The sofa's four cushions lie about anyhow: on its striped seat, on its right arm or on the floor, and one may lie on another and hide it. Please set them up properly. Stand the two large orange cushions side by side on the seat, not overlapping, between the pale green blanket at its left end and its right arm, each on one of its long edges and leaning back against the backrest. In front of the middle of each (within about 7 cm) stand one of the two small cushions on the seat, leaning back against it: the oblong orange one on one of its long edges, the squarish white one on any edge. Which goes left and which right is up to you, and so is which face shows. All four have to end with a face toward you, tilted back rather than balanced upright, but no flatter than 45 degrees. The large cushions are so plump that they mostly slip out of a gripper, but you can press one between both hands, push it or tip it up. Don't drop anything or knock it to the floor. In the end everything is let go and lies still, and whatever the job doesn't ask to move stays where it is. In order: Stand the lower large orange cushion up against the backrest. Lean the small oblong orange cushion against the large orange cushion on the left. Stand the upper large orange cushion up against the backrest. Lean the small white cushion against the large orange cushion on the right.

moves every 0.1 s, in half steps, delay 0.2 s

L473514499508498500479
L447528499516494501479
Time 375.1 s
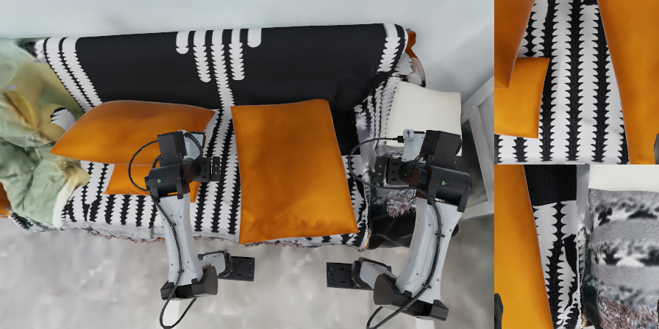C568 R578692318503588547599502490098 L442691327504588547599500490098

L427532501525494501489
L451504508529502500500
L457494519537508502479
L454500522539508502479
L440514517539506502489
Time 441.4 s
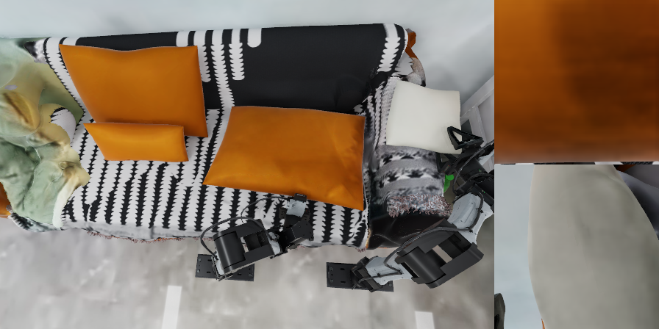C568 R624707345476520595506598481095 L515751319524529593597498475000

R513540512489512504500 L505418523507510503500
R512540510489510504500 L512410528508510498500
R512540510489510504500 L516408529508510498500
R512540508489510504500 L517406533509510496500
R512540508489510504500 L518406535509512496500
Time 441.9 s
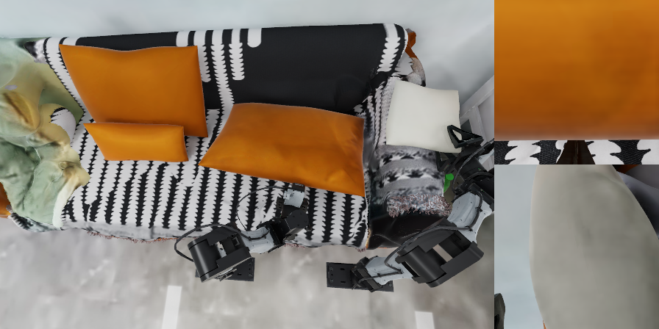C568 R624707346476520595505598481095 L513739325524526594597500476000

R512540508489510504500 L516408536509512496500
R512540508489510504500 L516408539509512496500
R512540508489510504500 L519408541511512496500
R512540508489510504500 L517410543511512496500
R512540508489510504500 L516410546511512496500
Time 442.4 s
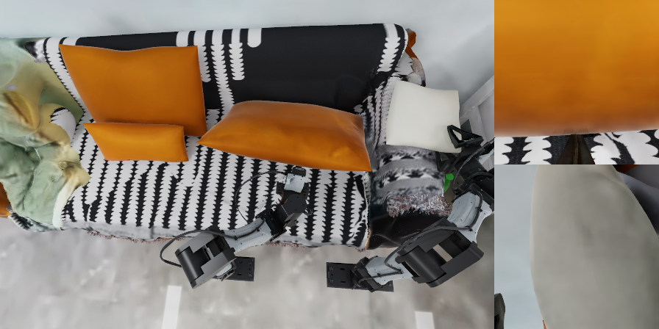C568 R624707346476520595505598481095 L514723335523520595597501476000

R512540508489510504500 L515410550511512496500
R512540508489510504500 L518414547511514496500
R512540508489510504500 L521420551511514496500
R512540508489510504500 L525432552510516498500
R512540508489510504500 L530444553506518501500
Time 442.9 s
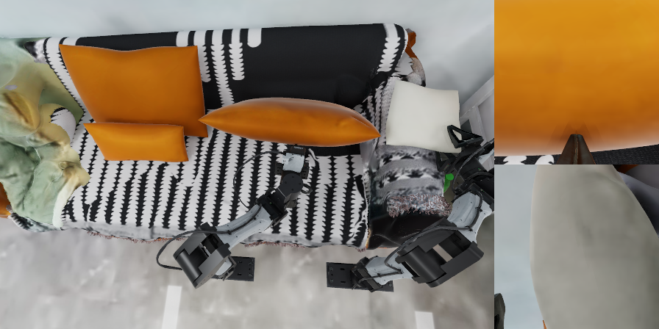C568 R624707346476520595505598481095 L513708348522513597598499478000

R512540508489510504500 L534458556505518503500
R512540508489510504500 L535466560503518505500
R512540508489510504500 L534470562503518505500
R512540508489510504500 L529476568503516505500
R512540508489510504500 L527482570503514505500
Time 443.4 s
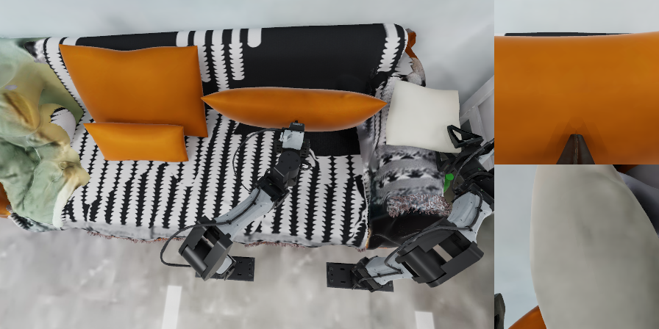C568 R624707346476520595505598481095 L514695360522505597598497478000

R512540508489510504500 L525486570503514505500
R512540508489510504500 L523492573501514506500
R512540508489510504500 L522498575501512506500
R512540508489510504500 L524502575499512506500
R512540508489510504500 L528506576500514508500
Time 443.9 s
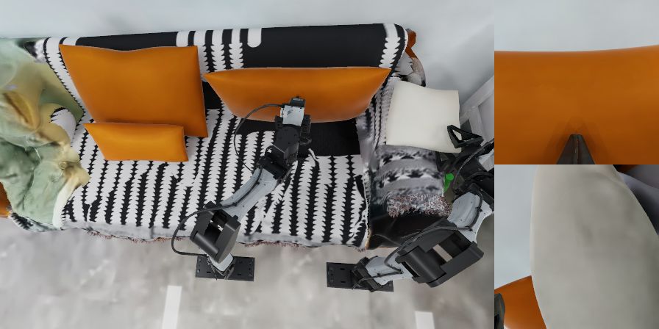C568 R624707346476520595505598481095 L516685377523497597597496477000

R512540508489510504500 L529512580500514508500
R512540508489510504500 L529520570498514509500
R512540508489510504500 L529526570498516509500
R512540508489510504500 L532528573498516509500
R512540508489510504500 L532532555496516509500
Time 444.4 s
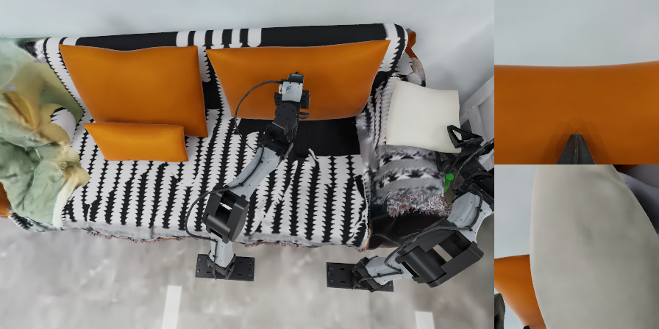C568 R624707346476520595505598481095 L516679394522490597597495477000

R512540508489510504500 L531536551496516509500
R512540508489510504500 L532536544496516509500
R512540508489510504500 L537532547498516509500
R512540508489510504500 L535536531496516509500
R512540508489510504500 L536536525496516509500
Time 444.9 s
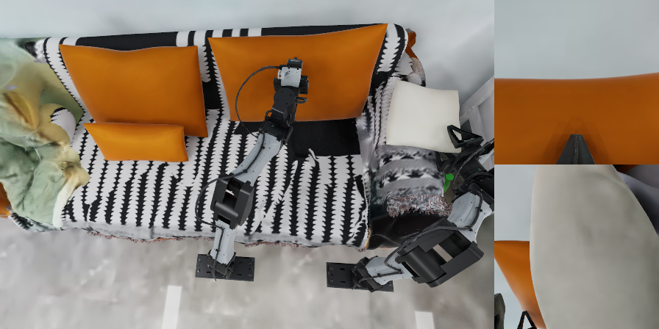C568 R624707346476520595505598481095 L516678406522486596597496477000

R512540508489510504500 L539532520496518509500
R512540508489510504500 L539530522496518509500
R512540508489510504500 L537538523494516509500
R512540508489510504500 L535544521492516510500
R512540508489510504500 L535550521490516512500
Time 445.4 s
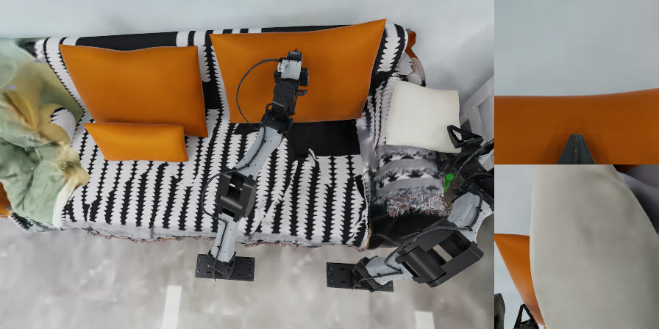C568 R624707346476520595505598481095 L517676412523482596597495476000

R512540508489510504500 L535552521490516512500
R512540508489510504500 L537554521488516513500
R512540508489510504500 L536558517488516513500
R512540508489510504500 L537562511486516513500
R512540508489510504500 L536564507486516513500
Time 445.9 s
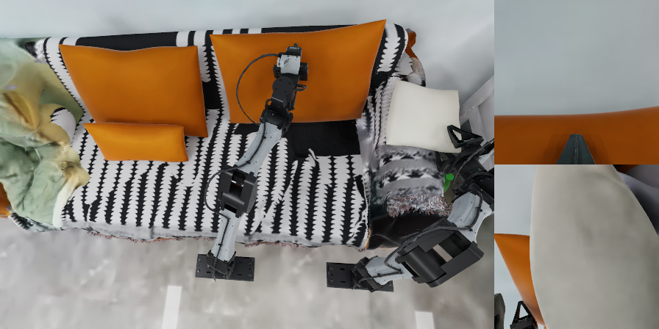C568 R624707346476520595505598481095 L517674415523479595597495476000

R512540508489510504500 L536562507486516513500
R512540508489510504500 L536562507486514511500
R512540508489510504500 L536562507486514511500
R512540508489510504500 L536562507486514511500
R512540508489510504500 L536562507486514511500
R512540508489510504500 L536562507486514511500
R512540508489510504500 L536562507486514511500
R512540508489510504500 L534560505486514511500
R512540508489510504500 L534560505486514511500
R512540508489510504500 L531558504486512511500
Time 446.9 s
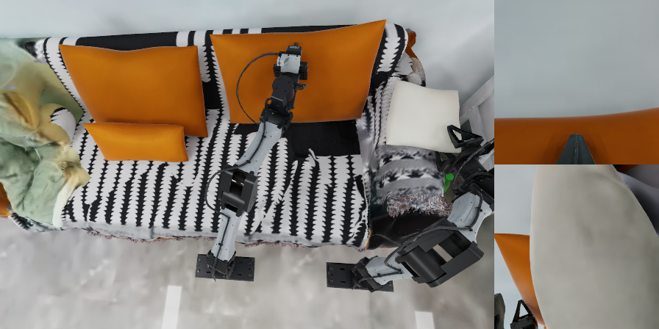C568 R624707346476520595505598481095 L517674416524478595597496475000

R512540508489510504500 L529558504486510509500
R512540508489510504500 L528558504486510509500
R512540508489510504500 L526558505486508509500
R512540508489510504500 L526556505486508509500
R512540508489510504500 L526556505486508509500
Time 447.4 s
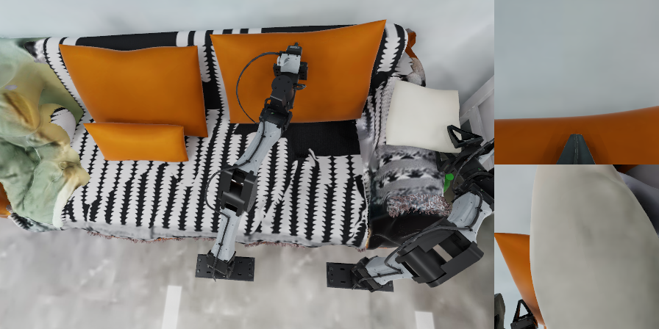C568 R624707346476520595505598481095 L517674416526478594596497473000

R512540508489510504500 L526556505486508509500
R512540508489510504500 L526556505486508509500
R512540508489510504500 L526556505486508509500
R512540508489510504500 L526556505486508509500
R512540508489510504500 L525556503486508509500
R512540508489510504500 L525554503486508509500
R512540508489510504500 L522554506488508509500
R512540508489510504495 L522554506487506507505
R512540508489510504495 L522554506487506507500
R512538508489510504490 L521554504487506507500
R511534506489510504490 L520554506485506507500
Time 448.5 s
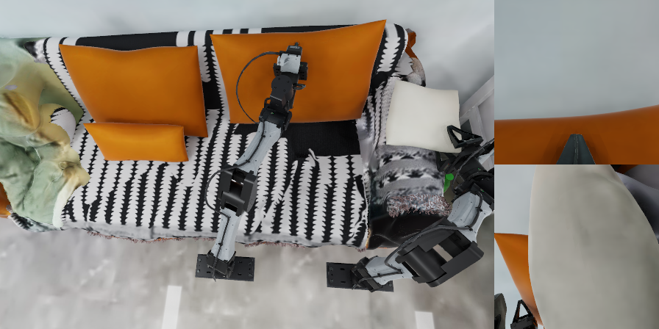C568 R624707346476520595505598481094 L518674416526478594596497472000

R509532504491508504490 L520554506485506507500
R509526502492508502490 L521554504487506507500
R507524503492508502490 L521554504487506507500
R508522500492508502490 L519554504487506507500
R508522500492508502490 L519554504487506507500
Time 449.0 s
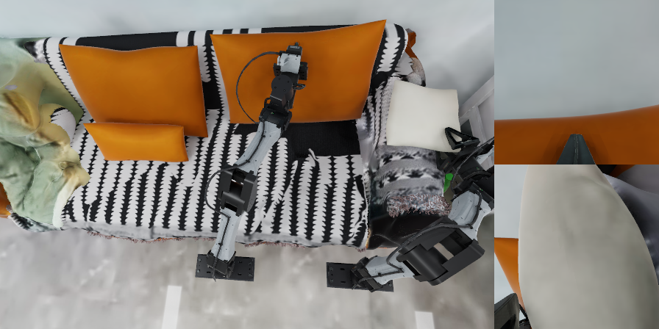C568 R625709347477522595504598479076 L518674416526478594596497472000

R508520500492508502490 L521554504487506507500
R508518498492508502490 L519554504487506507500
R508518498494508501495 L519554504487506507500
R508518498494506501495 L519554504487506507500
R501488496496504501495 L511558483485506507500
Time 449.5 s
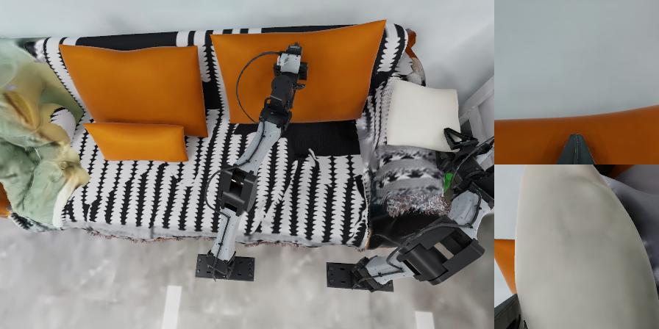C568 R625710347478522595504598478071 L518674416526478594596497472000

R496458493500500500505 L504560462485508507500
R492428489504498497500 L496562444485508507500
R490426490 L496558454483504508500
R483410489507494492500 L479546449483506508500
R476394491510492490500 L461528441485510507500
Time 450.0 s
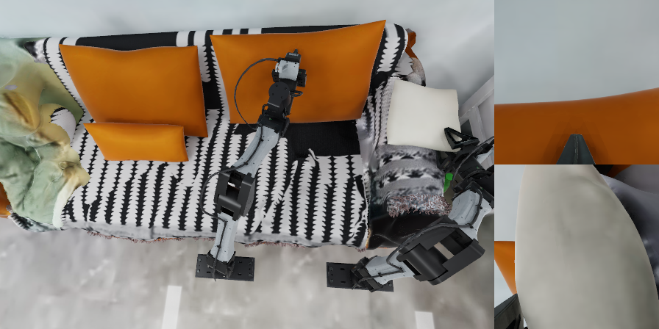C568 R625709347477523595502597477071 L517678411530480593595499469000

R472386492513490485500 L450514435489512506500
R460386492516486480500 L435480434495514503500
R452392494518482478500 L419446433502514500500
R448402495518482478500 L414422430505514497500
R442410496519478475500 L415398424511520496500
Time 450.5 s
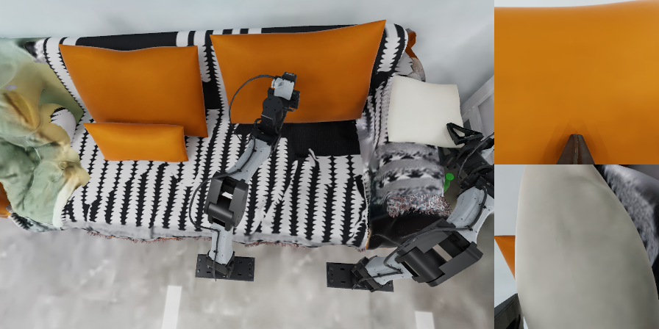C568 R623702347474523594503597477072 L513695402540500592592501460000

R456420493520484477500 L448380435521516492500
R452420494521480475500 L451378433521520492500
R446422495523478473500 L448390427517522494500
R436422497526474468500 L434402418514526497500
R428422499528470468500 L421400416514526499500
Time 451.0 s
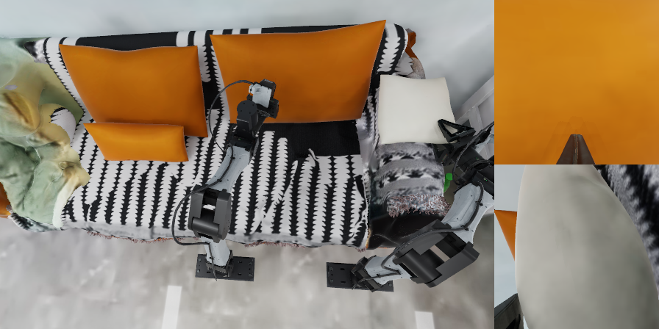C568 R616699349466522591511598481072 L499696394548509587588499452000

R428422499528470466500 L423398416516528501500
R430424496528470466500 L435406414515532503500
R432426496528470468500 L440414410513534503500
R431432494528470468500 L440424410511534506500
R431438494528470470500 L442428408512534508500
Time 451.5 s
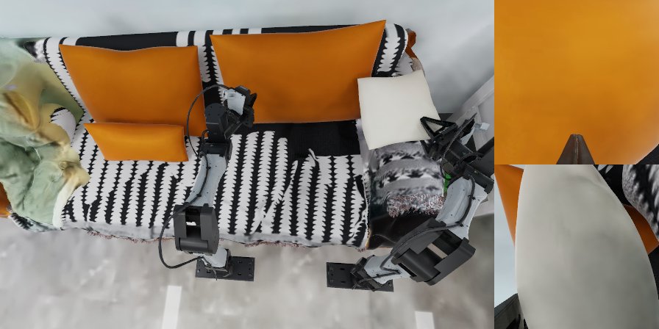C568 R604697352453520586526596492072 L482692385560515579580496440000

R434442496526470470500 L442430408512536508500
R434446496527470472500 L444426408512536510500
R426452499528466470500 L452420416515534511500
R419464503528462468500 L459418423519532512500
R413476506526458468500 L465422422519532510500
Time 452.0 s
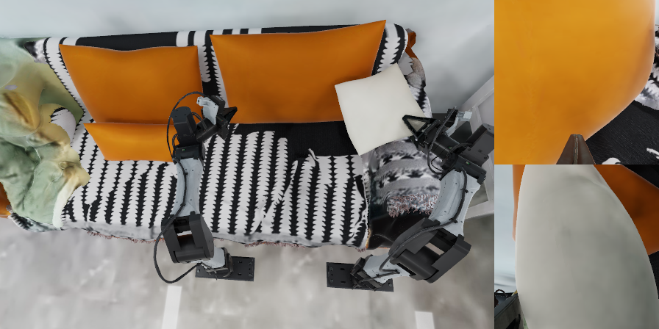C568 R592694354442519579541591508072 L465693374572523566569489428000

R413486506526458468500 L465432422516530509500
R415496502524458470500 L481444439516522507500
R414498500524458470500 L499460457513516503500
R416498499524458470500 L512470471511512504500
R416502499524460468500 L512466481515508503500
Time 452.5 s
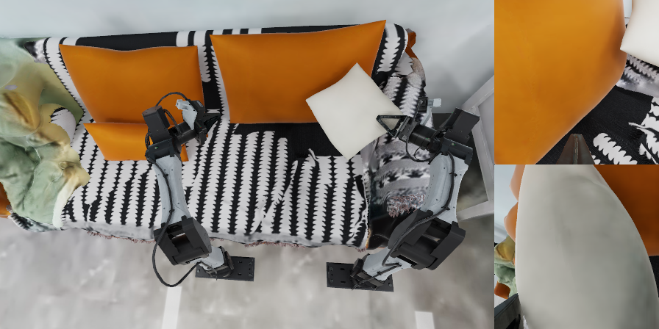C568 R576695359427523564553578532072 L455686365579525556559493420000

R418508499522460469500 L509458486517506505500
R420514498522462469500 L509454486519504504500
R422518500520462469500 L508454488519504504500
R422522500520462469500 L508454488519504504500
R425522502520462469500 L508454488519504504500
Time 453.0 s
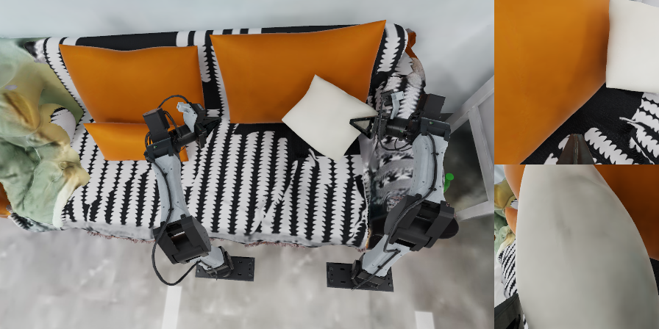C568 R558700362417531546555561557072 L456688363581526553557490418000

R427524501518462470500 L508454488519504504500
R452510494512474479500 L506454491519502504500
R458508493510476481500 L506454491519502504500
R461506492511480483500 L506454491519502504500
R461506498511480483500 L506454491519502504500
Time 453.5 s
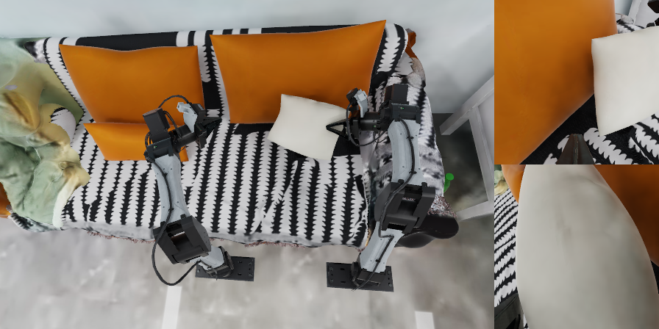C568 R543708365415543530549543576072 L456688363581526553556490418000

R470500494506484489500 L506454491519502504500
R476496495504486491500 L506454491519502504500
R482494494505488493500 L506454491519502504500
R482494492503490493500 L506456491519502504500
R480492490501490494500 L506460491517502505500
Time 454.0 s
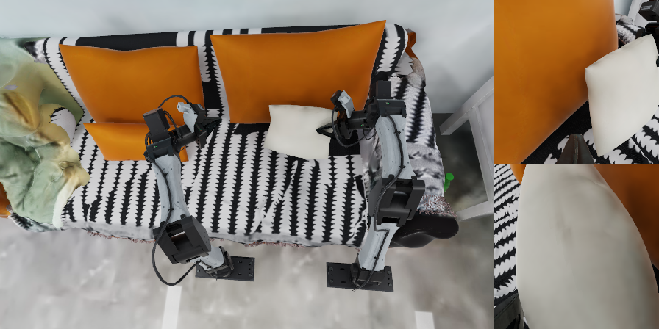C568 R536712366416550523543533584072 L456688363581525553556490418000

R482492492501490496500 L505470493511502504500
R484490493501492496500 L502482498507500503500
R486490491499492496500 L502488498
R486490491499494496500 L502492498
R488486490 L502492498
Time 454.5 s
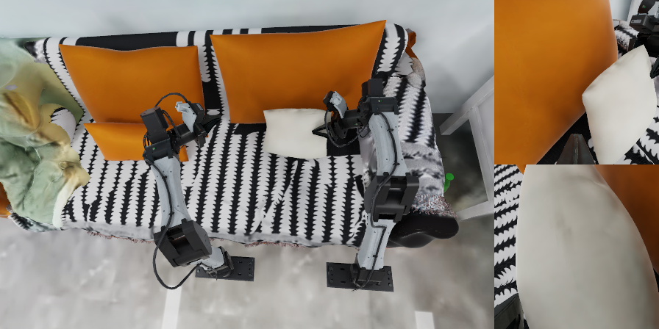C568 R532715367418553520539528588072 L456683362581523554556496417000

R494484489 L502492498
R498482490 L502492498
R502482489 L502492498
R502480489 L502492498
R500480490 L502492498
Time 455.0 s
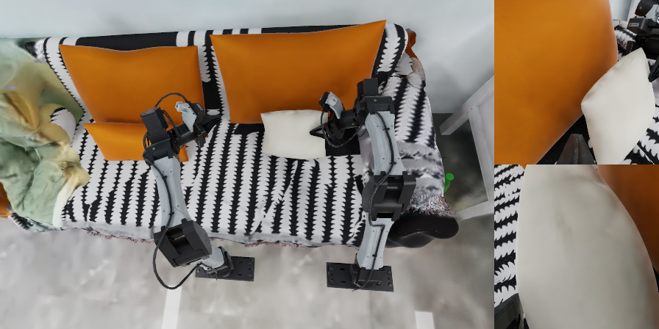C568 R530716367419555518538526589072 L456683362581523554556496417000

R500480490 L502494498
R500480490
R500480490
R500480490
R500480492
R501482494
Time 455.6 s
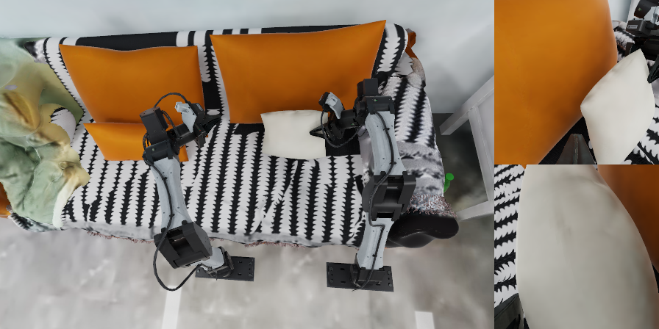C568 R530716367419555518538527589072 L457682362581523554556497417000

R501486494
R501490496
R501490496
R501490496
R502490498
